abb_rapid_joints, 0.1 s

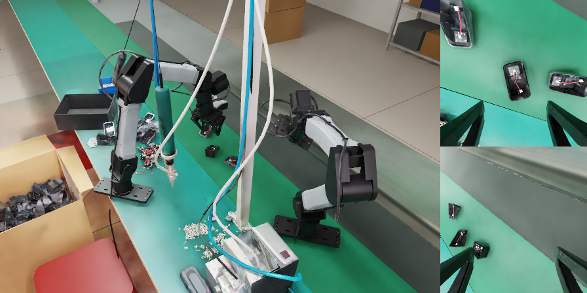R joints 24 53 42 -35 3 33, 261 -203 183, 66 24 -71, -4 -93 -36, 90. L joints -34 106 83 -58 0 -16, 314 96 112, 13 -10 -99, -31 -95 5, 71. Camera -738 -247 882, 76 22 -61, 28 -96 0
T_ROB_R: MoveAbsJ [24.2,52.6,41.8,-34.6,3.0,32.9], vmax, fine, tool0;
T_ROB_R: g_MoveTo 89.9;
T_ROB_L: MoveAbsJ [-34.2,105.6,83.4,-58.3,0.3,-16.2], vmax, fine, tool0;
T_ROB_L: g_MoveTo 71.2;

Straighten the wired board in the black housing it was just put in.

T_ROB_R: g_MoveTo 90.1;
T_ROB_L: MoveAbsJ [-33.5,95.9,78.4,-54.2,1.5,-5.0], vmax, fine, tool0;
T_ROB_L: g_MoveTo 90.4;
